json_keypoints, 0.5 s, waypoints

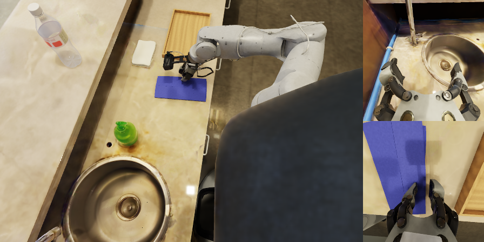R 270 -566 19, 35 1 -94, 3 -100 0, 30. L 347 231 131, 94 -17 -28, -17 -98 4, 121. Camera 213 -2 844, 4 -38 -92, -99 -12 0
{"right": {"points": [227.7, -566.9, 130.9, 269.3, -541.0, 18.6, 270.7, -590.7, 18.6]}, "left": {"points": [233.5, 251.9, 164.6, 334.8, 161.8, 133.5, 358.6, 300.3, 128.1]}}

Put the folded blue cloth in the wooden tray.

{"right": {"points": [227.7, -566.8, 129.9, 268.2, -555.6, 17.1, 268.8, -575.6, 17.0]}}
